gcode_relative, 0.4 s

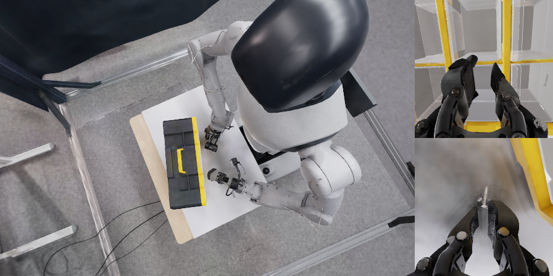R 203 -110 15, 31 11 -94, 69 -70 15, 11. L 298 87 146, 68 -73 4, 7 1 -100, 16. Camera 323 128 1244, -8 -19 -98, -90 43 -1

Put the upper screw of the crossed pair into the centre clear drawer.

T1 G91 G1 X1.0 Y-0.1 Z-0.2 A-0.1 B-0.1 C0.2 S10.6
T2 G91 G1 X-6.1 Y-16.0 Z22.4 A-1.5 B-2.8 C-2.0 S23.4
